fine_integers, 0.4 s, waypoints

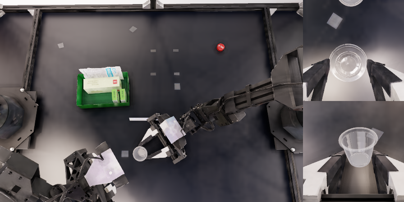R -98 24 15, -49 80 -36, 85 53 0, 31. L -157 118 87, 19 -28 -94, -84 -54 -1, 45. Camera -131 -4 693, 27 1 -96, 0 -100 -1
-9779,2433,1541,-9712,-17435,-6720,3124,-15654,11804,8742,25808,-14195,4578,4464

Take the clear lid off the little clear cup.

-9724,2487,1533,-9654,-17433,-6806,2112,-15546,11828,9029,25688,-14232,4529,4114
